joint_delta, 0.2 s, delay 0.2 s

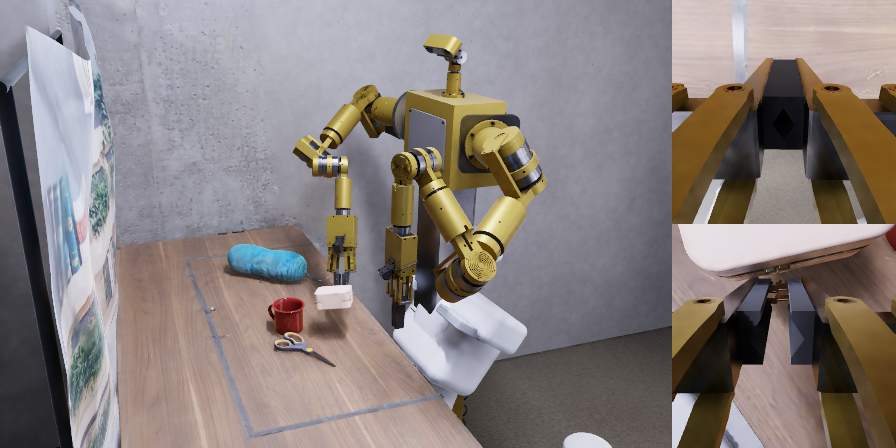R joints -34 102 36 -62 36 78 20, 363 141 96, 18 43 -89, 79 -60 -13, 10. L joints 33 48 -63 -114 -77 136 -69, 353 499 185, 1 3 -100, 2 -100 -3, 0. Camera 936 1677 907, -32 -88 -34, -94 34 0

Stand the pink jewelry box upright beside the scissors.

R481558499671522320309490
